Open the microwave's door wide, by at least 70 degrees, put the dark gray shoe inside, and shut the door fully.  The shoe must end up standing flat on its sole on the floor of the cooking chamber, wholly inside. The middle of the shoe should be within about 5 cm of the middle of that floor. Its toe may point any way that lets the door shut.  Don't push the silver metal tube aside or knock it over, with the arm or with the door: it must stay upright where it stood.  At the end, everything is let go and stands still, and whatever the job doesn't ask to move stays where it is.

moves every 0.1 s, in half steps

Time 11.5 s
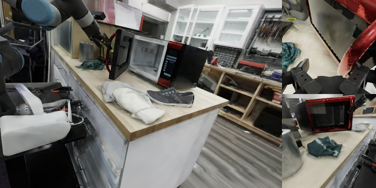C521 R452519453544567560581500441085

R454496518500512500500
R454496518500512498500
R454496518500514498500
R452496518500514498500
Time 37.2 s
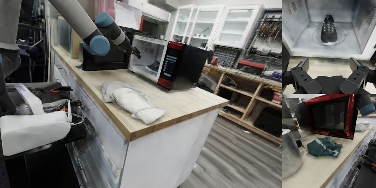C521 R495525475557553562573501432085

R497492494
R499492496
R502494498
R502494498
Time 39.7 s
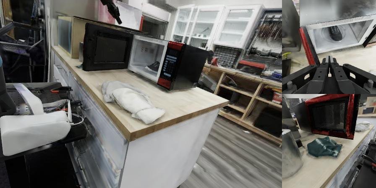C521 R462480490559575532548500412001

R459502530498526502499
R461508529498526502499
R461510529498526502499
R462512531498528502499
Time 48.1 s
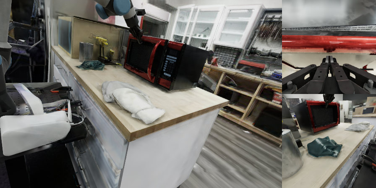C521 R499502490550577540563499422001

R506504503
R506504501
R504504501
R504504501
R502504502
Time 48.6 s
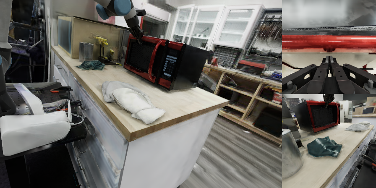C521 R500502490550577540563499422001

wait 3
R500500500
R502498502
R504498501
R506498503
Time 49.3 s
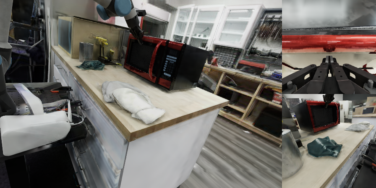C521 R501503490550577540563499422001

R506500503
R506500503
R506500503
R506500503
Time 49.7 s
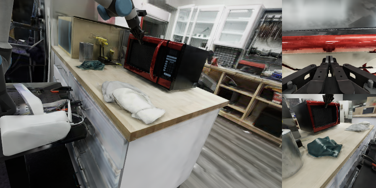C521 R501503491550577540563499422001

R506500503
R506500503
R506500503
R506500503
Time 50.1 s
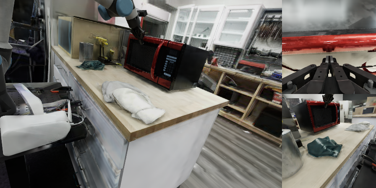C521 R502503492550577540563499422001

R506500503
R506500501
R500500500
hold
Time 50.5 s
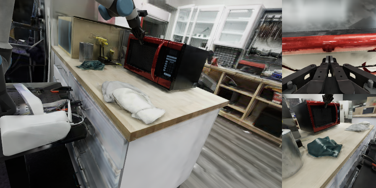C521 R502503492550577540563499422001

R498500498
hold
R496500497
R495498495
R493498493
R493498493
R486482488
R479468481
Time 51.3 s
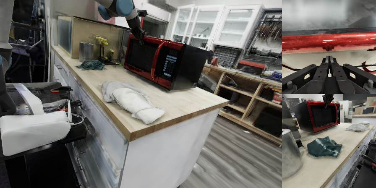C521 R502502491550577540563499422001

R464442468500500500540
R450418456500500500540
R439402448500500500540
R432390440500500500540
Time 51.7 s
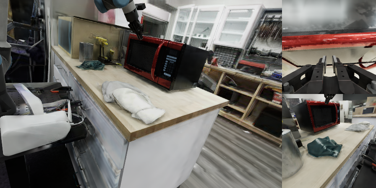C521 R497494487550577540563499422021

R445414453500500500540
R461440465500500500540
R475464479500500500540
R486482488500500500540
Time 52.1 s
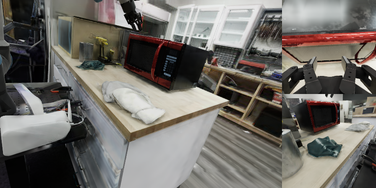C521 R492486482550577540563499422059

R491490493500500500533
R493494495500500500519
R496496497500500500506
R498498498
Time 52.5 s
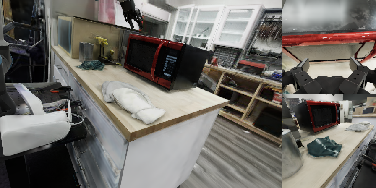C521 R491485482550577540563499422085

R498500498
hold
hold
hold
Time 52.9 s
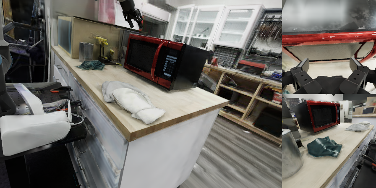C521 R491484482550577540563499422085

hold
hold
hold
hold
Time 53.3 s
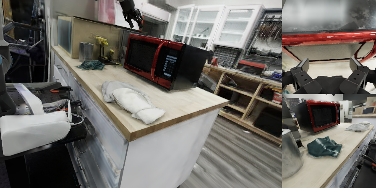C521 R491485482550577540563499422085

hold
hold
hold
hold
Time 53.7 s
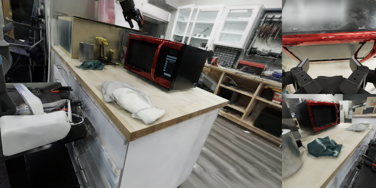C521 R491484482550577540563499422085

done
